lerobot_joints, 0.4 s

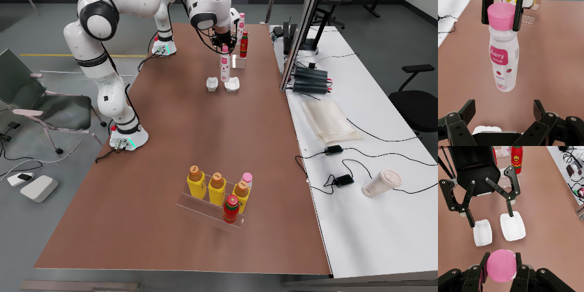R joints 17 0 10 -110 29 127 -64, 534 -159 383, 12 51 -85, 98 -21 1, 39. L joints 12 45 -69 -99 16 151 38, 523 -61 311, 3 -70 -71, -100 -7 2, 82. Camera 534 -1246 930, -2 59 -80, 100 4 0
{"right_j1.pos": 17.3, "right_j2.pos": 0.3, "right_j3.pos": 9.7, "right_j4.pos": -109.8, "right_j5.pos": 28.8, "right_j6.pos": 127.0, "right_j7.pos": -64.1, "right_grip.pos": 46, "left_j1.pos": 11.7, "left_j2.pos": 45.1, "left_j3.pos": -68.6, "left_j4.pos": -98.8, "left_j5.pos": 16.2, "left_j6.pos": 150.6, "left_j7.pos": 38.0, "left_grip.pos": 95}

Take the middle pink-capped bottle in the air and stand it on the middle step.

{"right_j1.pos": 17.7, "right_j2.pos": 2.9, "right_j3.pos": 10.3, "right_j4.pos": -106.6, "right_j5.pos": 29.9, "right_j6.pos": 125.1, "right_j7.pos": -66.8, "right_grip.pos": 0, "left_j1.pos": 9.9, "left_j2.pos": 46.2, "left_j3.pos": -67.7, "left_j4.pos": -96.8, "left_j5.pos": 16.5, "left_j6.pos": 149.9, "left_j7.pos": 40.1, "left_grip.pos": 96}
